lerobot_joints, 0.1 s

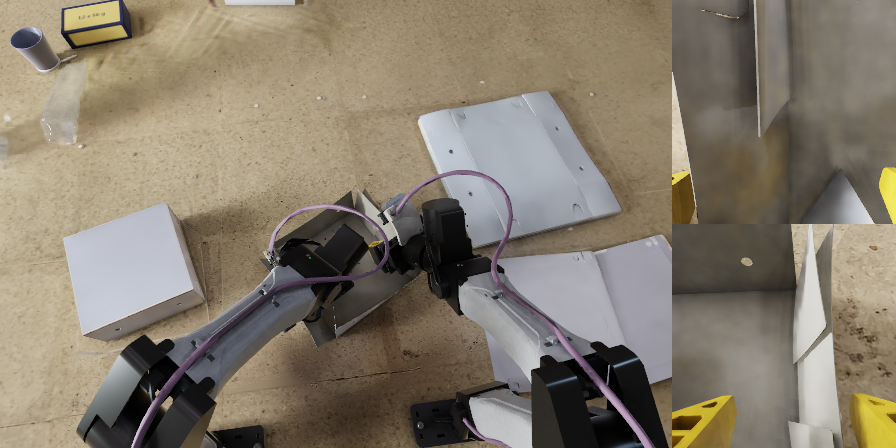R joints 7 81 34 -2 -17 -15, 336 -140 71, 60 37 -71, 49 -87 -4, 60. L joints -46 99 65 -52 -11 -75, 243 28 57, 18 9 -98, 49 -87 1, 93. Camera 51 0 806, 41 -5 -91, -12 -99 0
{"right_j1.pos": 7.1, "right_j2.pos": 80.9, "right_j3.pos": 34.5, "right_j4.pos": -2.0, "right_j5.pos": -16.9, "right_j6.pos": -15.3, "right_grip.pos": 63, "left_j1.pos": -45.6, "left_j2.pos": 99.3, "left_j3.pos": 65.0, "left_j4.pos": -51.9, "left_j5.pos": -11.0, "left_j6.pos": -74.5, "left_grip.pos": 99}

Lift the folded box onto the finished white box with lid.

{"right_j1.pos": 7.1, "right_j2.pos": 80.9, "right_j3.pos": 34.5, "right_j4.pos": -2.0, "right_j5.pos": -16.9, "right_j6.pos": -15.3, "right_grip.pos": 63, "left_j1.pos": -49.7, "left_j2.pos": 99.0, "left_j3.pos": 65.4, "left_j4.pos": -53.0, "left_j5.pos": -11.4, "left_j6.pos": -80.3, "left_grip.pos": 100}
